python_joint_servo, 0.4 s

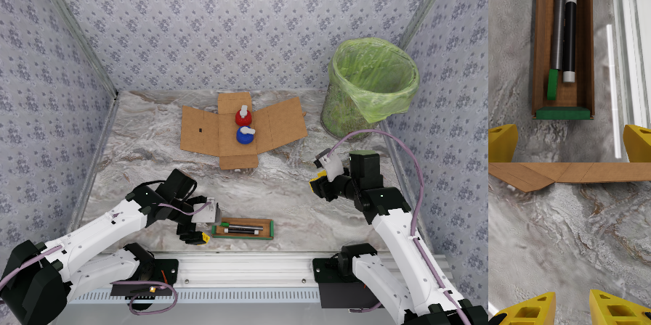R joints 7 48 37 -38 -20 -20, 237 -219 149, 57 40 -71, 57 -82 -1, 23. L joints -38 61 33 -42 28 49, 124 115 76, -4 -55 -83, -100 4 2, 75. Camera -112 -1 853, 50 0 -87, 0 -100 -1
right.servo_j([0.125, 0.836, 0.649, -0.671, -0.343, -0.342])
right.gripper.move(0.023)
left.servo_j([-0.657, 1.063, 0.581, -0.735, 0.489, 0.862])
left.gripper.move(0.075)

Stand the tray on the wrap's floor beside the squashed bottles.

left.servo_j([-0.716, 1.169, 0.517, -0.519, 0.464, 0.808])
